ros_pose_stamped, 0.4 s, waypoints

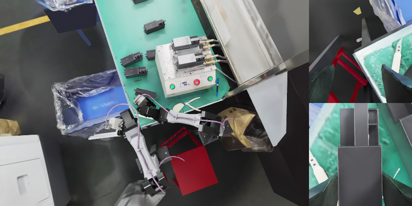R 336 156 55, 64 33 -70, 48 -88 1, 50. L 248 286 126, 25 38 -89, 85 -52 1, 61. Camera 172 147 1117, 15 -6 -99, -39 -92 0
right_pose: {position: {x: 0.3359, y: 0.1562, z: 0.0552}, orientation: {x: -0.892, y: -0.229, z: -0.380, w: 0.089}}
right_gripper: {position: 0.0499}
left_pose: {position: {x: 0.2476, y: 0.2855, z: 0.1264}, orientation: {x: -0.848, y: -0.475, z: -0.208, w: 0.110}}
left_gripper: {position: 0.0614}

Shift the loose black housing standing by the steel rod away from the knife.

right_pose: {position: {x: 0.3450, y: 0.1643, z: 0.0588}, orientation: {x: -0.886, y: -0.232, z: -0.388, w: 0.100}}
right_gripper: {position: 0.0065}
left_pose: {position: {x: 0.2474, y: 0.2854, z: 0.1261}, orientation: {x: -0.848, y: -0.474, z: -0.206, w: 0.113}}
left_gripper: {position: 0.0615}
